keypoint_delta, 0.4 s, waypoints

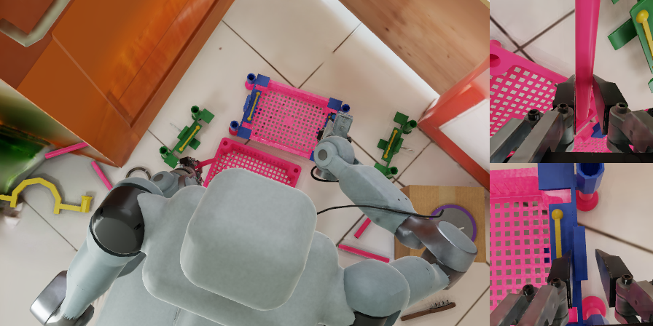R 257 1722 363, 14 92 38, 94 -1 -33, 23. L -130 1714 266, 18 91 36, -32 -29 90, 15. Camera 1792, 0 99 16, 100 0 0

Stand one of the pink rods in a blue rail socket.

R502458482491504492502501497 L516493517515497497497493523
